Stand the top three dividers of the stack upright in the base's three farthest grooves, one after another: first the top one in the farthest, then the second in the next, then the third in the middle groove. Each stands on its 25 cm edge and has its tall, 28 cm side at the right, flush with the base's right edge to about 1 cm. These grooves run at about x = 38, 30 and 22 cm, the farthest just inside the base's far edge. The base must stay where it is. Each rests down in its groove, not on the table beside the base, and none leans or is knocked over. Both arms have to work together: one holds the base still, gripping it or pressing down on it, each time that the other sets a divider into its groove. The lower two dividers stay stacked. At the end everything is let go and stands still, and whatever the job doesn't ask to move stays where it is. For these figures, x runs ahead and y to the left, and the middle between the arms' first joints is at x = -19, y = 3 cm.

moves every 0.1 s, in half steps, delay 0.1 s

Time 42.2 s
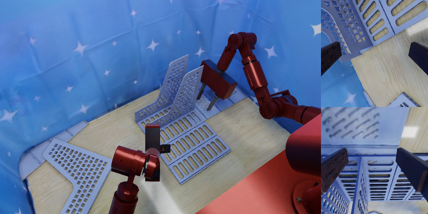C552 R550702406477596485556500417065e600661370 L489688353494578562508562422093e468675265

L324502470485436487500e507496505
L331516446481436485500e507496505
L345530422476436481500e507494505
L367540401473436476500e505494506
L396546387471438472500e504494505
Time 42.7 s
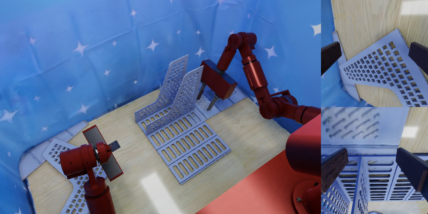C552 R550702406477596485556500417065e600661370 L446693337477591535562542433093e470674266

L424550384472444471500e502496504
L451546391474452470500e502496501
L475540402478458472500e502496501
L490532420480466476500e500498500
L498524443485476483500e499498502
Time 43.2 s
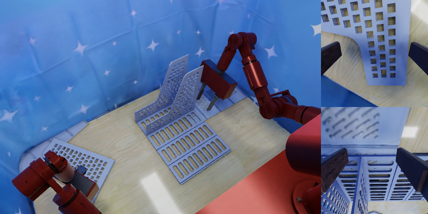C552 R550702406477596485556500417065e600661370 L434704311491599508590511458093e471673267

L500512468492486490500e500500500
L501504488498494496500e500500500
hold
hold
hold
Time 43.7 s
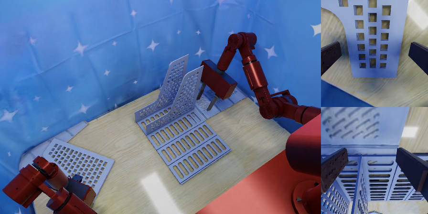C552 R550702406477596485556500417065e600661370 L434706305497600502594503466093e471673267

hold
L497512501
L494524498501500503500
L497522498
L500516500
L499510502e486508485
L500508500e481508485
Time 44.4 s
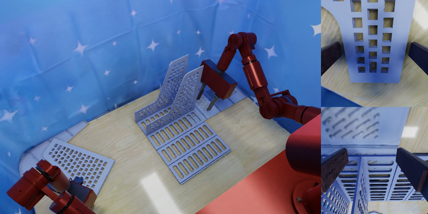C552 R550702406477596485556500417065e600661370 L433711305497600502594504467093e472675265

L497504498
hold
hold
hold
L500500500500500500472
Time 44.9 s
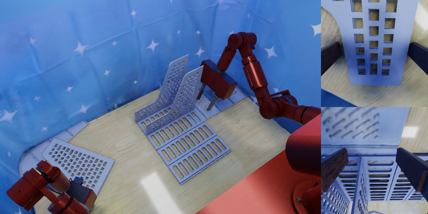C552 R550702406477596485556500417065e600661370 L433711305496600502594504466093e470676263

L500500500500500500472
L500500500500500500481
L500500500500500500481
L500500500500500500481
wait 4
R506498492499502502500 L502478494504500508490
R513496482498504503500 L504458488506500516490
R520496468493508507500 L514448505511508522490
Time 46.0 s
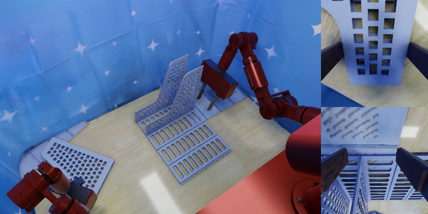C552 R551701405476596485555501416065e600662368 L433707304491599504594510467086e471676263

R522494457492508509500 L525444527515518527490
R514490449489510512500 L537450552517526529490
R503486446488514514500 L540456569518530527490e510506492
R492486448485514514500 L543458576521532526490e498506492
R480484448485512514500 L542460573520532528490
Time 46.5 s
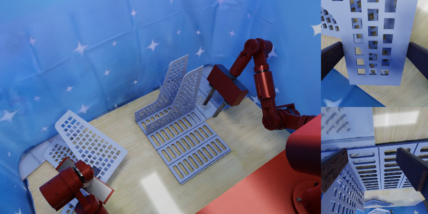C552 R554698393464591479545497411065e602669361 L443694317470592525578538450086e476678261

R478482448487514515500 L544458574520534528490
R476482447487514515500 L544456574521534526490
R476484447487512515500 L548460572521530526490e487506491
R476482450487512515500 L551466567522530528490e479510485
R479486456489512512500 L552474558525528527490
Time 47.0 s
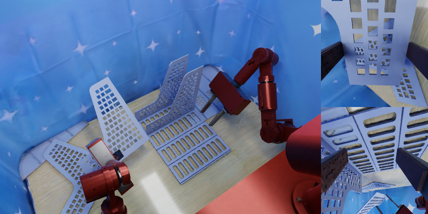C552 R548693380448582474534492406065e599672351 L456684337460575552547566441086e477680257

R485488463490510510500 L560480551528526527490
R489490473493506507500 L567490544531524526490
R491494482495504504500e513510492 L569496538532522524490
R494496491e520512502 L569498533532522524490e482522439
L569498533532522524490
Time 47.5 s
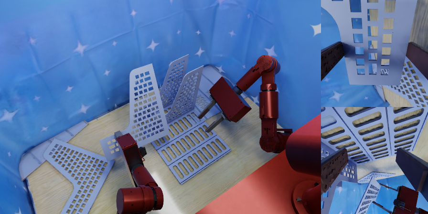C552 R545691372442577472530487405065e598674345 L473680349460546579517589457086e475686244

L569498533532522524490
L570498532533522526490
Re519508508 L584502534528518522490
Re522510510 L596504537524516519490
L592504532514510512490e572502498
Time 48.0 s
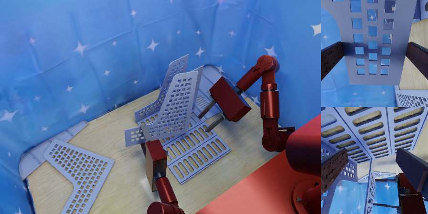C552 R545691373442577472529488405065e601675346 L494681358469515594492598482086e475688237

L578506525504502505490e586498499
L557506515
L541502511
Re519508508 L521500505
Re517506507 L506498502e513500492
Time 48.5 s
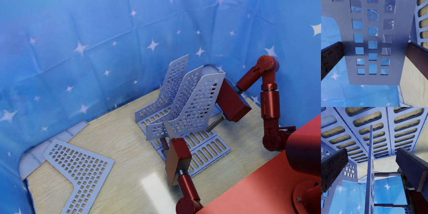C552 R545691373442577472529488405065e602676346 L507683362469513594490598483086e488687238

Le510500490
hold
hold
hold
hold
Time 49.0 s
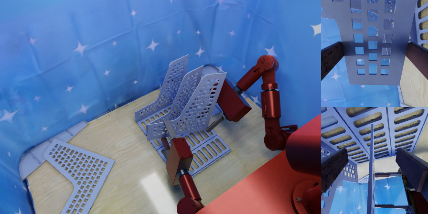C552 R545691373442577472529488405065e603676347 L508682362470513594490598484086e489687238

hold
hold
R502506501499500502460
R503512499498500503460
R501512498496500502460
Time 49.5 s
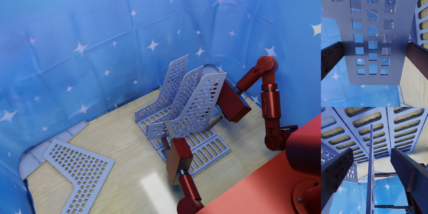C552 R545692373442576472529487405032e604677347 L508682362470513594490598484086e489687238

R500508500497498501468
R502504501500498500480
Re509504504
hold
hold
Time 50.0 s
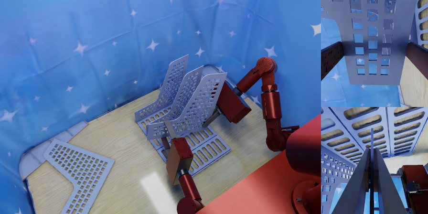C552 R545693373441575470531487406003e606677347 L508682362470512595489598484086e489687238

hold
hold
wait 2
L500500500500500500514
L500502500500500500509
L500500500500502500505
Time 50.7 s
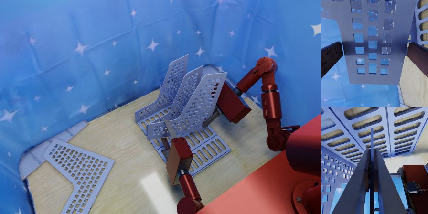C552 R545693373441575470530487406003e606677347 L508682362470512595490598484092e489687238

hold
hold
hold
L506498480
L513498460498502499500
L517510465489516495500
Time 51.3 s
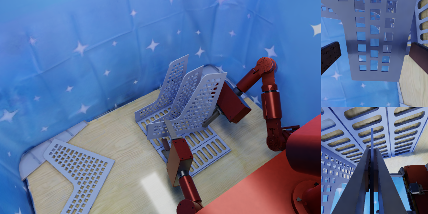C552 R545693373441575470530487406003e606677347 L509681358471512595490598484095e486688235

L516520477480528491500e462510464
L514526480476534489500e440506478
L518528481476538486500
L518526481475538487500
L515526481474538489500
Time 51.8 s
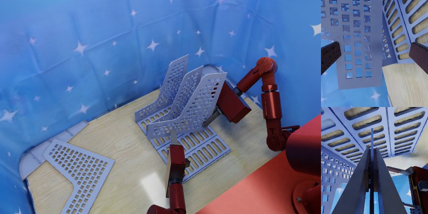C552 R545693373441575470530487406003e606677347 L515689352504535593492593465095e474688234

L522528479467530494500
L526530479463522501500e482482561
L535528481459518506500e519482574
L536530479456514511500
L534520482464512509500
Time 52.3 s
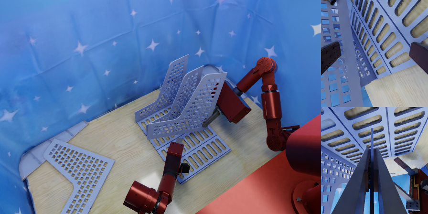C552 R545693373441575470530487406003e606677347 L520697347519563575482578439095e465684247

L529516486471510507500
L520514489478506504500
L515506493485504504500
L508504496493502503500
hold
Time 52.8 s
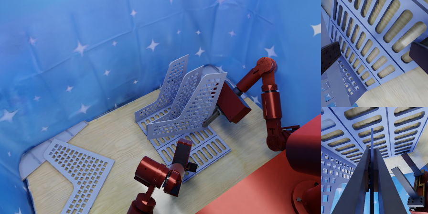C552 R545693373441575470530487406003e606677347 L526701344519579558474561425095e472679260

hold
hold
R499502504502498501498e500500500
R500508517507494500498e496496502
R503514531514488500498e493494507
R504518539522482500498e490492510
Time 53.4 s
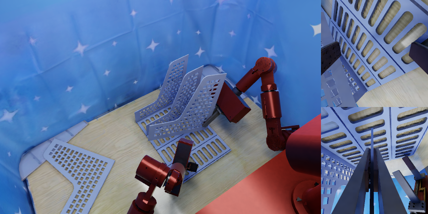C552 R546695375443577471534490406003e605677348 L526701344519579558474561425095e472679261

R508522542524480500498e489490509
R508524542523478499499e488488511
R508522537518478498499e489488512
R507516529516482499498e490490510
R505508518510490500498e494494505
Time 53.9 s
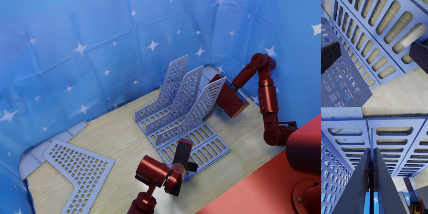C552 R549701387449583477553509416003e603674351 L526701344519579558474561425095e472679261

R503502507e498498503
hold
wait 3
R498502499 L501504503
R498504499498500499499 L502508504
R496504499 L502508504
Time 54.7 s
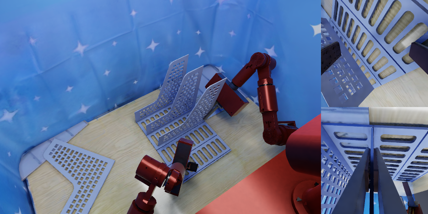C552 R549702387449583477554510416003e603674351 L526701344519579558474562425095e472679260

R496506499497498498498 L504508505
R496506499 L502508501
R496506499 L499508497e484498501
R496504499498500499498 L498508496e482496502
R497504501e510502510 L495508494
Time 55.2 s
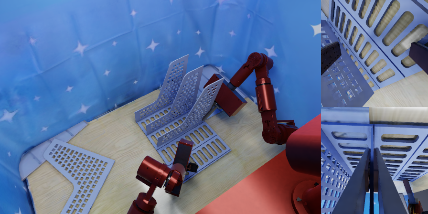C552 R548703387451583475555508417003e602673352 L527703344520579558475562425094e471679260

Re513504509 L495506494
L495506497
L497504498
hold
hold
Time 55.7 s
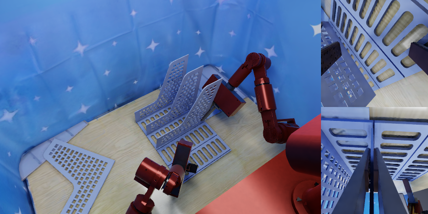C552 R546703387450583475555508417003e603674353 L526703344521578559475563426093e469679259

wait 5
R506506502
R509512504499502497498
R506512502
R503508499
R502504497
R502502497
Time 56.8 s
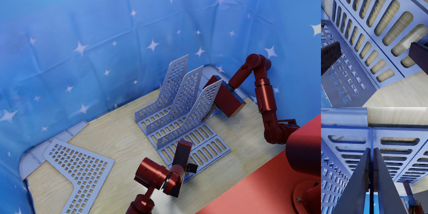C552 R548705387451584475555507416003e604674352 L526703344521578559475563426093e469679259

R502502497
R502502497
hold
hold
hold
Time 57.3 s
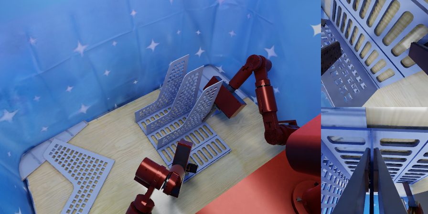C552 R548705387451584475554507416003e604674352 L527703344521578559475563426093e469679259

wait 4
L498504499
R498500499498500499498
R498500499498500496498
R498502499497500493498
R497502498497500493498
R497504501497500493498
R499506502497500493498
R500506500499500494498
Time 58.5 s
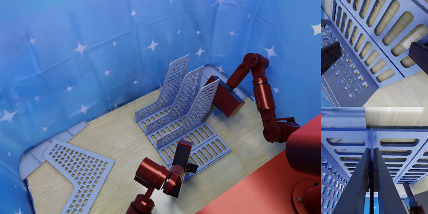C552 R548706387455585473555503416003e603673354 L527703344521578559475563426093e469679259

R502506501502500494498
R501506503
R502504501
hold
hold
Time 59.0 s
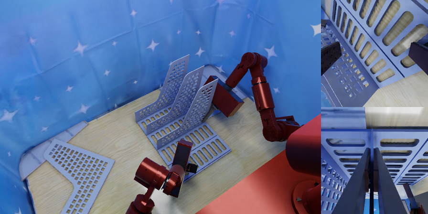C552 R548706387457586474555502416003e603673354 L527703344521578559475563426093e469679259

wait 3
R500502500498500499540
R500502500498500499540
R499502502500500500540
R499500502500500500530
R500500500500500500515
hold
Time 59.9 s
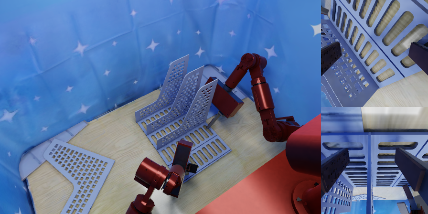C552 R548707387458587473555501416065e603673354 L527703344521578559475563426093e469679259

hold
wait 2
R507490505501500498500
R514480512502500497500
R522468520505500493500 L502496504
R529458525506500492500 L505488511
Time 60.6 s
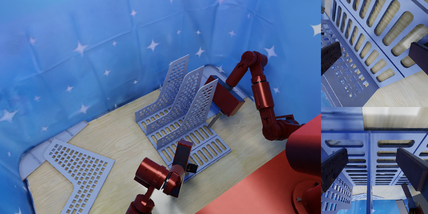C552 R550704387459587474555500417065e602672356 L527703344520578559475563426093e469679260

R527460524505500493500 L499474502
R524464521503500495500 L491462492
R519474515 L489458488e485484521
R512482511502500497500 L489458485e484484523
R505490506 L494474491
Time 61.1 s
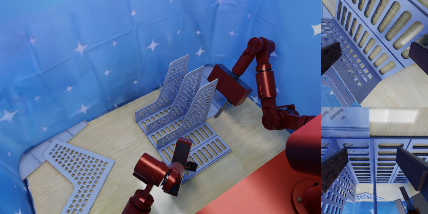C552 R556695392464590476556500417065e602668363 L525695342519579558474561425093e468677264

R501496503 L498494499
hold
hold
hold
hold
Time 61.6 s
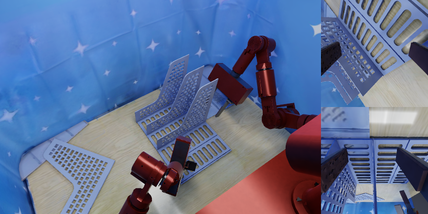C552 R556695393464591477556501417065e602667364 L524694342520579559474562426093e468676265

hold
hold
hold
hold
hold
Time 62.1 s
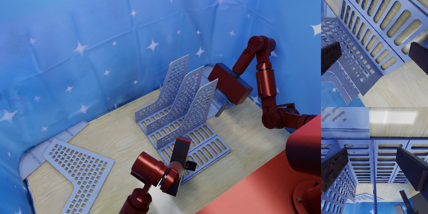C552 R556695393464591477556501417065e602667364 L524694342520579559474562426093e468676265

hold
hold
hold
hold
hold
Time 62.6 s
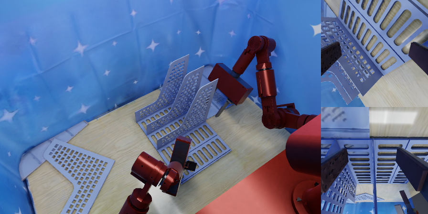C552 R556695393464591477556501417065e602667364 L524694342519579559474562426093e468676265

done
